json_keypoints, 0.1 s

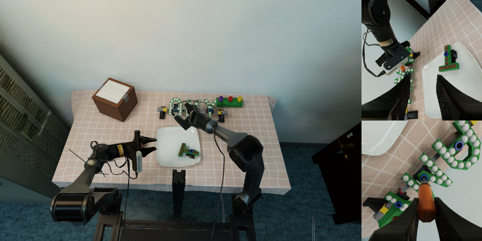R 427 -82 146, 69 -1 -72, 53 69 49, 20. L 205 109 208, 38 -87 -32, -64 0 -77, 34. Camera -190 -1 1019, 54 -1 -84, 1 -100 2
{"right": {"points": [344.4, -80.5, 233.0, 416.6, -95.8, 136.4, 437.6, -68.4, 155.9]}, "left": {"points": [158.9, 213.4, 246.5, 187.7, 109.5, 187.1, 222.0, 109.3, 228.8]}}

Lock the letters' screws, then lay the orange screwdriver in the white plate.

{"right": {"points": [348.0, -80.7, 229.4, 425.8, -89.5, 137.8, 436.4, -75.7, 147.7]}, "left": {"points": [159.0, 213.2, 246.6, 187.6, 109.4, 187.2, 222.4, 109.2, 229.2]}}
